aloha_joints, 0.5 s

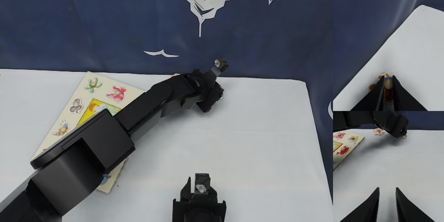R joints 18 9 44 -120 17 -43 45, 276 -81 80, 86 -1 -50, -1 -100 0, 25. L joints 45 5 -54 44 31 -15 -27, 558 -153 19, 44 -65 -62, -82 -57 1, 12. Camera 96 -21 747, 47 1 -88, 3 -100 0
[0.783, 0.083, -0.945, 0.772, 0.536, -0.269, -0.468, 0.12, 0.310, 0.158, 0.777, -2.100, 0.294, -0.747, 0.794, 0.25]

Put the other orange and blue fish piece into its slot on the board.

[0.770, 0.033, -0.932, 0.902, 0.561, -0.265, -0.562, 0.00, 0.310, 0.158, 0.777, -2.100, 0.294, -0.747, 0.794, 0.00]
